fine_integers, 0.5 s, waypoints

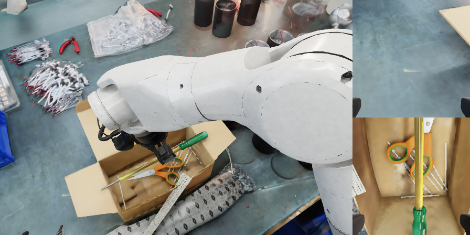R 419 -47 236, 3 -27 -96, 99 10 1, 82. L 349 311 135, 77 -19 -61, -24 -97 0, 82. Camera 113 46 828, 52 -22 -83, -38 -92 0
41928,-4745,23629,19609,21658,-2660,8181,34861,31111,13536,27056,-3264,13292,8240

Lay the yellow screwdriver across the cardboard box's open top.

done
